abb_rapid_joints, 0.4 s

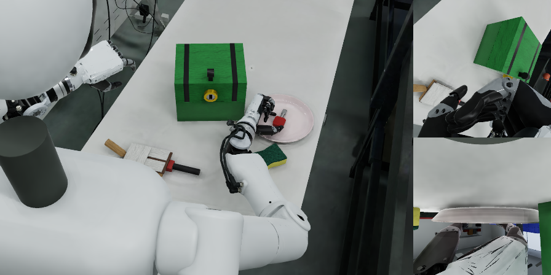R joints -38 -21 46 -72 122 5 38, 588 -290 20, 43 -78 -44, 87 49 -1, 44, tips 9 97 191, 9 169 202, -6 116 148, -24 121 145, -43 126 152. L joints -46 52 -54 -121 -52 17 -11, 479 92 216, 43 -43 -79, 50 -62 61, 41, tips 36 98 188, 39 169 198, 43 120 148, 60 122 142, 74 130 132. Camera -249 -266 938, 62 13 -77, 21 -98 0
T_ROB_R: MoveAbsJ [-37.6,-20.6,45.9,-71.7,121.6,5.5,38.0], vmax, fine, tool0;
T_ROB_R: g_MoveTo 43.6;
T_ROB_R: Set_thumb [8.9,97.3,190.6];
T_ROB_R: Set_index [8.7,168.9,201.7];
T_ROB_R: Set_middle [-6.4,116.2,148.2];
T_ROB_R: Set_ring [-23.9,120.9,145.1];
T_ROB_R: Set_little [-42.5,125.7,151.5];
T_ROB_L: MoveAbsJ [-45.5,52.4,-53.8,-121.4,-51.8,16.8,-11.0], vmax, fine, tool0;
T_ROB_L: g_MoveTo 41.2;
T_ROB_L: Set_thumb [36.1,98.2,188.2];
T_ROB_L: Set_index [39.1,169.2,197.7];
T_ROB_L: Set_middle [43.0,120.0,148.4];
T_ROB_L: Set_ring [60.2,121.6,142.1];
T_ROB_L: Set_little [74.4,130.1,131.7];

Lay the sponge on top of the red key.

T_ROB_R: MoveAbsJ [-30.6,-31.0,41.9,-95.7,112.2,-2.3,44.1], vmax, fine, tool0;
T_ROB_R: g_MoveTo 50.0;
T_ROB_R: Set_thumb [8.9,97.9,190.6];
T_ROB_R: Set_index [8.6,168.1,201.6];
T_ROB_L: g_MoveTo 45.5;
T_ROB_L: Set_thumb [36.1,98.7,188.2];
T_ROB_L: Set_index [39.1,169.0,197.7];
